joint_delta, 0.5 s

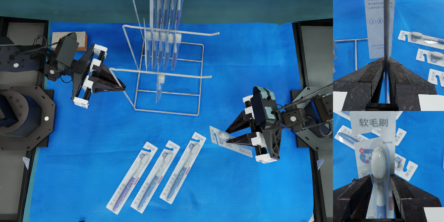R joints 14 -27 53 -3 15 17, -80 -136 165, -17 73 -66, 98 6 -19, 19. L joints 34 -20 63 73 -50 -49, 44 135 179, -26 -93 -26, -97 26 2, 2. Camera -162 28 768, 24 -1 -97, 0 -100 1

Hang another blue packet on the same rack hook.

R356413636567102315487 L500500500500500500498
